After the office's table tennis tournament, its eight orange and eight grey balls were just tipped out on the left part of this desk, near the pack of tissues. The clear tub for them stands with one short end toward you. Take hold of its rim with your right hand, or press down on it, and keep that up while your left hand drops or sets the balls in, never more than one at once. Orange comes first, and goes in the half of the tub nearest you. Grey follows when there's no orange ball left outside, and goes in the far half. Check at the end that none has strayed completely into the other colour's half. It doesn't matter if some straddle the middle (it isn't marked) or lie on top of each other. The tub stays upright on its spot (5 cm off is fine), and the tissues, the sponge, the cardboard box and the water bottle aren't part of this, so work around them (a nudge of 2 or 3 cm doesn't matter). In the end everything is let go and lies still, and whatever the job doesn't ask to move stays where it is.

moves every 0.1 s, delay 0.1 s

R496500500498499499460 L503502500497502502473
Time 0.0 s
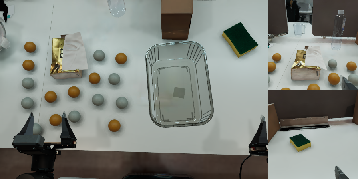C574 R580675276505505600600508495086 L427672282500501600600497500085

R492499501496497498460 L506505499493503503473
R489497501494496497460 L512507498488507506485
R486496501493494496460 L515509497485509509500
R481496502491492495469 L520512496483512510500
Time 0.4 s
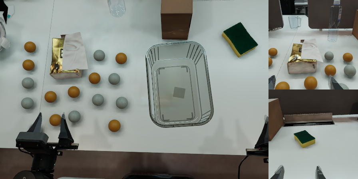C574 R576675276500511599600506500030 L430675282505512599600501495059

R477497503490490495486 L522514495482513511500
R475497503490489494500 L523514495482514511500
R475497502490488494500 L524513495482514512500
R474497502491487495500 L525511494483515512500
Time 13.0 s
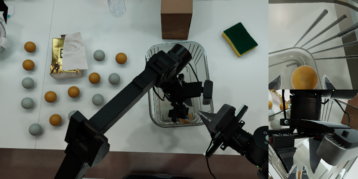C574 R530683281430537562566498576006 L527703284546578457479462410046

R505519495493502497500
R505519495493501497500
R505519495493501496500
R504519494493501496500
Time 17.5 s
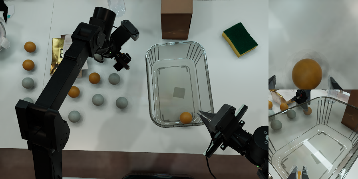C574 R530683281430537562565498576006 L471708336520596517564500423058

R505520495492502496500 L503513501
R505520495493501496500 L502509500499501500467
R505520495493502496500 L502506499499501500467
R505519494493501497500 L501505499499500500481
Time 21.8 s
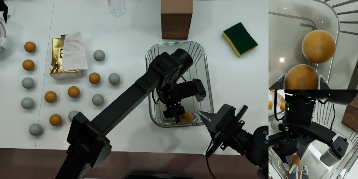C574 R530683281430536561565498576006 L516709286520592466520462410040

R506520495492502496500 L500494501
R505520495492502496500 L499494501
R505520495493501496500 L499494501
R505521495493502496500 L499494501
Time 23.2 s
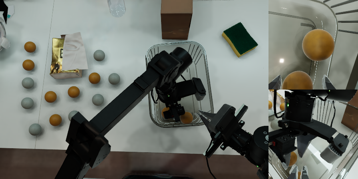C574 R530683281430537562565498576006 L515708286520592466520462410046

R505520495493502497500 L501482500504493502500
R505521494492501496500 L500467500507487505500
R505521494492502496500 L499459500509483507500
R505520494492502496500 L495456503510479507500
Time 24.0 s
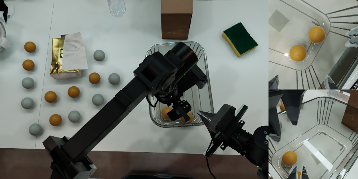C574 R530683281430536561565498576006 L512682288520598492554482418054

R506521495492502496500 L458483519510475505500
R506521495492502496500 L449494522509474505500
R505520494493502496500 L445499522510474503500
R505520494493502496500 L442504522510474503500
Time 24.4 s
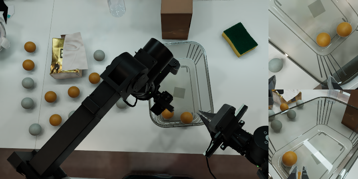C574 R530683281430536561565498576006 L495676293515599507577493437058

R506520495492502496500 L442507523510475502500
R506520495492502496500 L443512523510475502500
R505520495492502496500 L443515523510475502500
R505520494493501496500 L448520524510475501500
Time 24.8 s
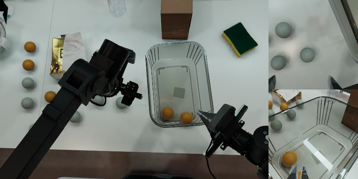C574 R530683281430537561565498576006 L472679300508598520593500464058

R505520495493502496500 L452523526510475500500
R505521494493501496500 L461525527510477500500
R505521495493502496500 L468526527510479500500
R505520494492501496500 L479523525510482500500
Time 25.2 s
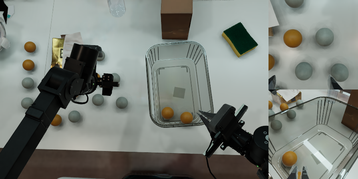C574 R530683281430536562565498576006 L455689307501595530600501493058

R505520495492502496500 L486521523508485500500
R505520494493501496500 L491518520507488500500
R505520494493502496500 L492517516505490500500
R505520494493502496500 L495509511504493501500
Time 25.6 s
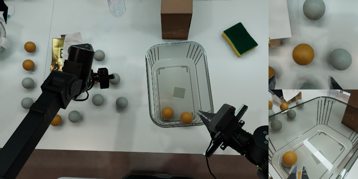C574 R530683281430537561565498576006 L450697314497593537600499509058

R506520495493502496500 L496504508503496501500
R506520495492502496500 L497501505502498502500
R505520495492502496500 L497501504
R505520494493501496500 L497501504
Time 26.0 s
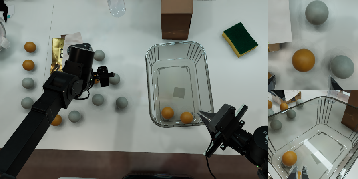C574 R530683281430537562565498576006 L450698315497592538599498512058

R505521495493502497500 L497501504
R505520494493501497500 L498501503
R505520494492501496500 L499500502
R505521494492502496500
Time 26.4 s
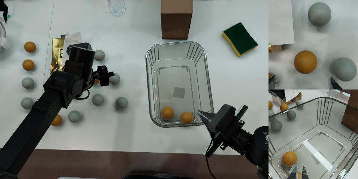C574 R530683281430536562565498576006 L449698316495592539599500514058

R505520494493502496500
R506520495492502496500
R506521495492502496500
R505520495493502496500
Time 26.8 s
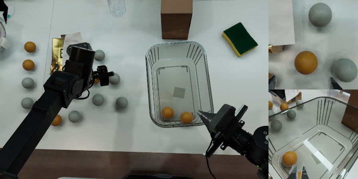C574 R530683281430536561565498576006 L449698316494592539599500514058

R505520494493502496500
R505521495492502496500
R506521495492502496500 L499510503
R506521495492502496500 L497519505
R505521494492502496500 L497525505
R505520494493502496500 L497524505499500499500
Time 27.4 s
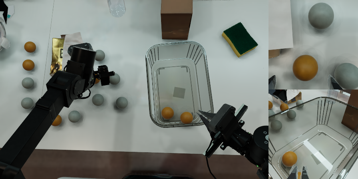C574 R530683281430536561565498576006 L449703317494592539599500515058

R506520495493502496500 L499519505
R506521495492502496500 L500516504
R505520494492502496500 L501512502
R505520494492501496500 L500510501
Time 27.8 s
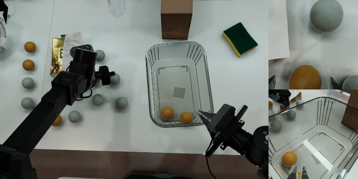C574 R530683281430536562565498576006 L448709319494592539599500515058

R506520495493502496500 L500506500500501500467
R505520494493501496500 L501504499500501500467
R505521494493502496500 L501502498500501500480
R505521494493502496500 L500502498499500500493
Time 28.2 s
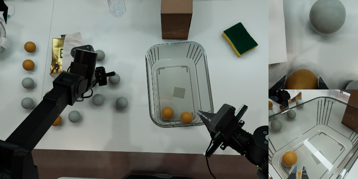C574 R530683281430536561565498576006 L448711320494592540599499515033

R506521495492502496500 L500502498499500500493
R506521495492502496500 L500502497499500500493
R505520494492502496500 L500502497
R505520494492502496500 L499502498
R506520495493502496500 L499502498
R506520495493502496500 L500502497
R505520495492502496500 L500502498
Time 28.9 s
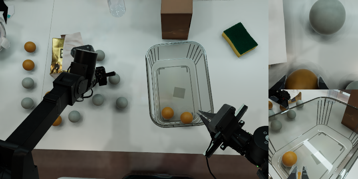C574 R530683281430536562565498576006 L448711320494591540599499515033

R505521494492502496500 L500502498
R506520495493502496500 L500501498
R506520495493502496500 L500501498
R506521494492502496500 L500501498
R505521494492502496500 L500501498
R505521494492502496500 L500501498
R506521495493502496500
R506521495493502496500
R506521495492502496500 L502490496497504499490
R505521494492502496500 L503479493496508498490
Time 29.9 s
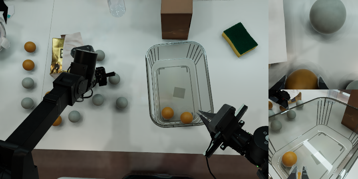C574 R530683281430536562565498576006 L448711319495592539599500515033

R505521494492501496500 L512461490495515497490
R506520495492502496500 L519444495496519495490
R505520494492501496500 L530443492496523494490
R505520494493502496500 L538449488495525494490
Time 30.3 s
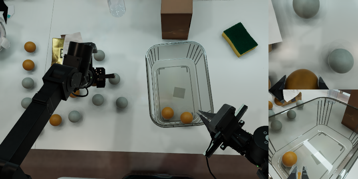C574 R530683281430536561565498576006 L453698314505596528600496497033

R505520494493502496500 L547455486495526493490
R506520495493502496500 L551460488495525492490
R506521495492502496500 L556468488496525492490
R505521495492502496500 L559472488497525491490
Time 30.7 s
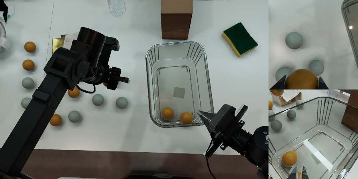C574 R530683281430536562565498576006 L470682308520597515593486466033

R505521494492502496500 L563477488498525491490
R506521494492502496500 L565482489498524490490
R506521495492502496500 L564491488498524490490
R505520495493502496500 L562498488499525490490
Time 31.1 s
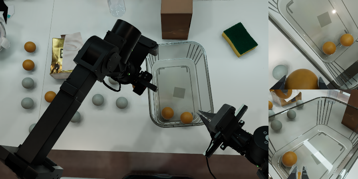C574 R530683281430536562565498576006 L494676301532595499576474440033

R505520494493502496500 L555511489499525491490
R506521495492502496500 L550521489498525491490
R506521495492502496500 L538531492498524491490
R505521494492502496500 L530536494499523490490
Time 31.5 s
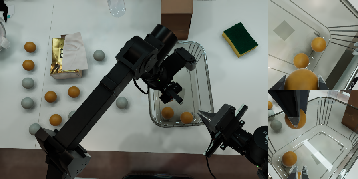C574 R530683281430536562565498576006 L514684294537591481551463423033

R505520494492502496500 L522533498500519490490
R506520495492502496500 L518530501500517491490
R506520495493502496500 L514524501501514491490
R505520495493502496500 L512520501501512492490
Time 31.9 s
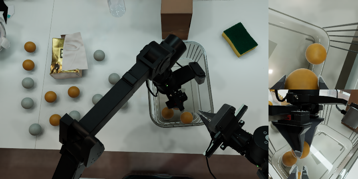C574 R530683281430536561565498576006 L519699291537587467530456416033

R505521494492502496500 L511514503502509492490
R506521495492502496500 L509512504502507493490
R506521495492502496500 L508508504502506493490
R505520494493502496500 L507508504501505494490
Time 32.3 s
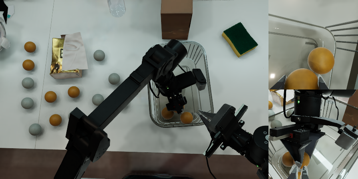C574 R530683281430536561565498576006 L521707290537585462519453414033

R505521494493502496500 L507503504502503495514
R506521495492502496500 L506498505503501495514
R506521495492502496500 L506494506503501495509
R505521494492502496500 L506492506503501495500
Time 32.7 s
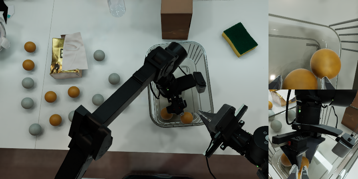C574 R530683281430536562565498576006 L521710289536584459516451414045

R505520494492501496500 L506492506503500495500
R506520495492502496500 L506493505502500496500
R505520494493501496500 L505494504502500497500
R505520494493501496500 L503495503
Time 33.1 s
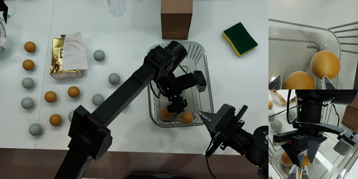C574 R530683281430536562565498576006 L522709290538583460514452413045

R505520494493501496500 L501498502
R505520494492501496500 L501498501
R505520494492502496500 L501498501
R505520494493502496500
R505520495493502496500
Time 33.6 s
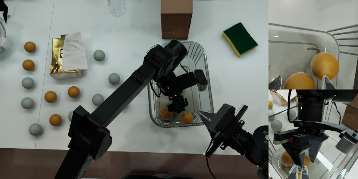C574 R530683281430537561565498576006 L522708291539583461513453413045

R506521495493502496500
R506521495493502496500
R506521494492502496500 L499490501501499500500
R505521494492502496500 L498479502502498500500
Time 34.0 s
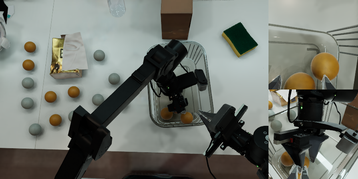C574 R530683281430536562565498576006 L523708291540583461513453413045

R505520494492502496500 L492461503504495501500
R506520495493502496500 L487450504505493503500
R506520495493502496500 L476446506506491504500
R505521495492502496500 L467448505505489505500
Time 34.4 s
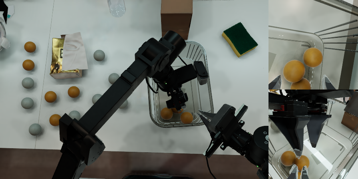C574 R530683281430536562565498576006 L520691292543585469517458411045

R505521494492502496500 L453460506505487506512
R506521494492502496500 L445469506506487507512
R506521495492502496500 L438482507506487508507
R506521495492502496500 L436491507505487508500
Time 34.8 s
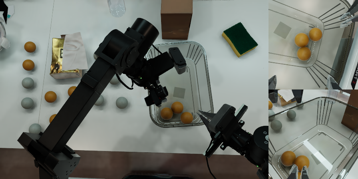C574 R530683281430536562565498576006 L502674295543589482533467412057

R505520494493501496500 L435499509504487508500
R505520494493501496500 L434501511505487508500
R505520494492501496500 L434505511505487508500
R505521494492502496500 L434507511505487508500
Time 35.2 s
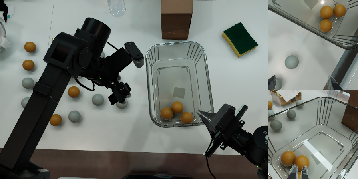C574 R530683281430536562565498576006 L477671298537593494551474418057

R505520494493502496500 L435511511505487508500
R505520495493502496500 L435515511505487509500
R506521495492502496500 L437522511505486509500
R506521495492502496500 L439528510505485509500
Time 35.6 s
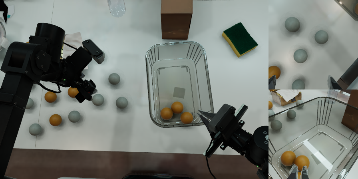C574 R530683281430536562565498576006 L452675302529595506567484428057

R505520494492502496500 L449535509506485508500
R505520494493501496500 L457540508506486507500
R506520495493502496500 L472538507505489505500
R505520494493502496500 L481533506505491505500
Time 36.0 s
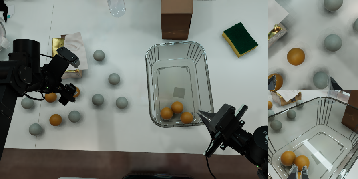C574 R530683281430536562565498576006 L434688304520597516580493440057

R505521494492502496500 L489527504504493504500
R506521495492502496500 L492523504503494503500
R506521495492502496500 L494514503502496502500
R505521494492502496500 L496506502501497502500
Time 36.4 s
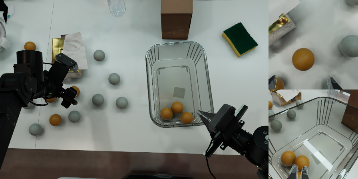C574 R530683281430536562565498576006 L431697304517596521584498445057

R505521494492501496500 L497502502
R506520495493502496500 L497503501
R505520494493501496500 L497504500
R505520494492502496500 L497504500
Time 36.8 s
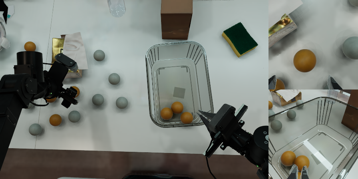C574 R530683281430536562565498576006 L431698305516596523584499446057

R505521494492502496500 L498503500
R505520495493502496500 L499502500
R506520495493502496500
R506521495492502496500
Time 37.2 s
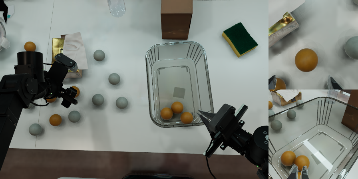C574 R530683281430536562565498576006 L430698305515596523585500447057

R506521495492502496500
R505521494492502496500
R505521494493502496500 L500510503
R505520494493502496500 L501519505
R506521495492502496500 L502524505
R506521495492502496500 L502523506500501500500
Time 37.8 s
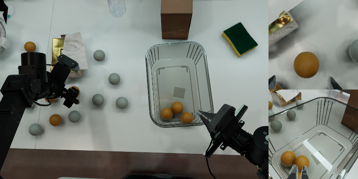C574 R530683281430536562566498576006 L431703305515597522585499447057

R505520494492501496500 L502519505
R505520494492501496500 L501515504
R505520494492501496500 L501510503
R505520494493501496500 L501508502
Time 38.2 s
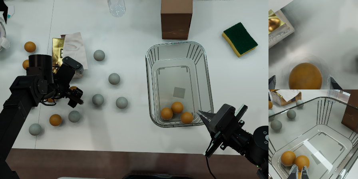C574 R530683281430536561565498576006 L431710307515597521585499447057

R505520494493502496500 L501505501500500500467
R505520494493502496500 L500502500500500500467
R506521495493502496500 L500500500500500500481
R506521495492502496500 L500500500500500500492
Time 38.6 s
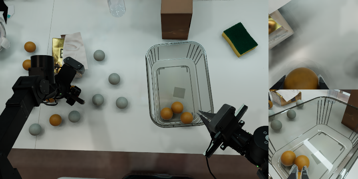C574 R530683281430536562565498576006 L432712307515597522584499447034

R505521494492502496500 L500500499500500500492
R505521494492501496500 L500500499500500500492
R506520495493502496500
R505520494493501496500
R505521494492502496500
R505521494492502496500
R506521495492502496500
R506521495493502496500
R505520494493502496500
R505521494492502496500
R506521495492502496500
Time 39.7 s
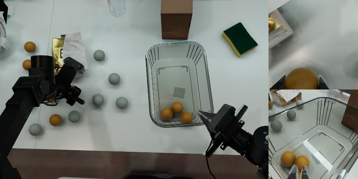C574 R530683281430536562565498576006 L432712307515596522584499447034

R506521495492502496500 L501489500499501500490
R505520494492502496500 L503479501499503499490
R505520494492502496500 L514463502499507498490
R506520495493502496500 L524453500498511497490
R506520495493502496500 L539452496496515495490
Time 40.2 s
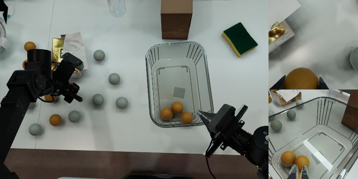C574 R530683281430536562565498576006 L434702308516597519582498443034

R505520495492502496500 L546455492495516494490
R505521494492502496500 L553462489495516494490
R506521495492502496500 L556468489495516494490
R506521495493502496500 L560474490495515493490
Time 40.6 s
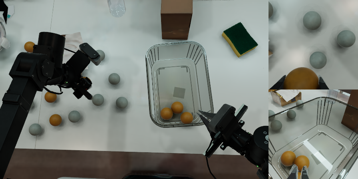C574 R530683281430536562565498576006 L452685306525596512568491428034

R505521494492502496500 L561476491496515493490
R505521494492501496500 L562481491496515492490
R506521495492502496500 L563483491497515492490
R505520494493501496500 L564489492497515492490
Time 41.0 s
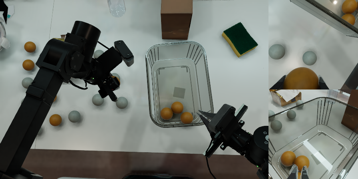C574 R530683281430536562565498576006 L476676302534594502550483415034

R505520494493502496500 L566492493498515492490
R505520494492502496500 L565502493499516491490
R506520495492502496500 L564510493500517490490
R506520495492502496500 L559524495501518489490
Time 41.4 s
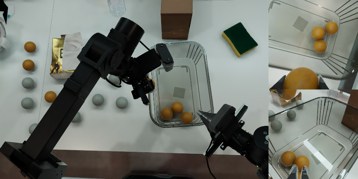C574 R530683281430536562565498576006 L500675299542590492530477407033

R505520495493502496500 L556533496503519488490
R505520494493502496500 L546538497504517488490
R505521495492502496500 L538539497504516488490
R506521495492502496500 L529534498504513489490
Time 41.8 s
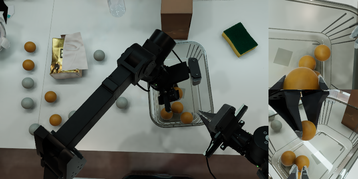C574 R530683281430536562565498576006 L519689296549585483507477403033

R506520495492502496500 L523530498504511490490
R505520494492502496500 L518524499504509492490
R505520494493501496500 L516520498503508493490
R506520495493502496500 L513516499502507494490
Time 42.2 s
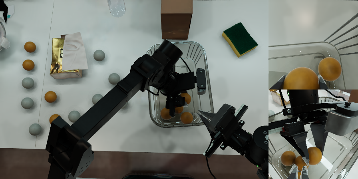C574 R530683281430536561565498576006 L525701294554582480493480402033

R505520494493502496500 L510513498502506494490
R505521494493501496500 L509511498501505495490
R506521495492502496500 L509510498501504495490
R505520494492502496500 L507505499501503496514
